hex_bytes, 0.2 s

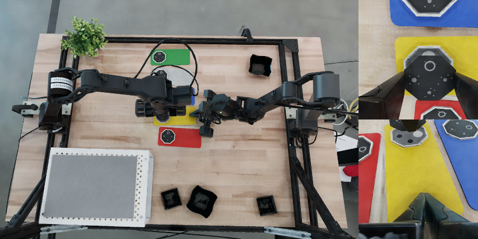R 48 926 260, -79 60 10, 13 0 99, 0. L -70 901 259, 0 100 0, 100 0 3, 46. Camera 938, -1 97 25, 100 1 0

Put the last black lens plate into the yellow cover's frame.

800800800800800800FFF8007FE86B8097FD80A77F
